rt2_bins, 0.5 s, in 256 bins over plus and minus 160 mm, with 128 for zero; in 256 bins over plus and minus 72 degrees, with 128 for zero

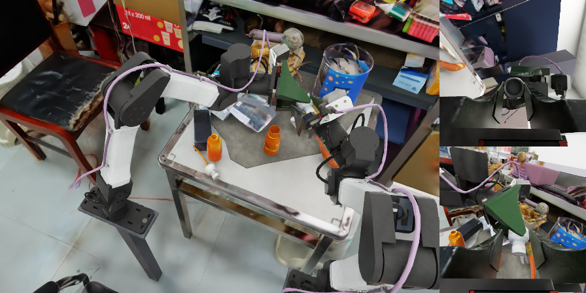R 352 -87 242, 61 76 21, 73 -65 20, 51. L 362 -87 239, 21 -98 2, -29 -4 96, 37. Camera -251 -122 854, 53 23 -81, 39 -92 0

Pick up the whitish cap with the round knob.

0 127 130 127 127 128 130 107 128 128 128 128 128 128 255
